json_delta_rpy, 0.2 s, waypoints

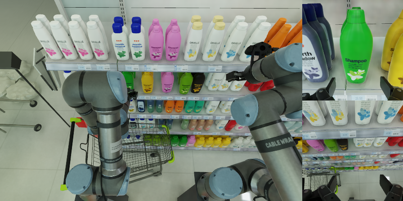R 376 -369 422, 49 -1 -87, -3 -100 0, 88. L 564 177 89, 90 1 -43, 1 -100 0, 87. Camera -124 -7 1001, 55 2 -83, 3 -100 -1

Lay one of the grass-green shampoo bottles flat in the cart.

{"left": {"position": {"x": 30.8, "y": 2.1, "z": 1.8}, "rotation": {"roll": 0.1, "pitch": 0.0, "yaw": -3.5}}}
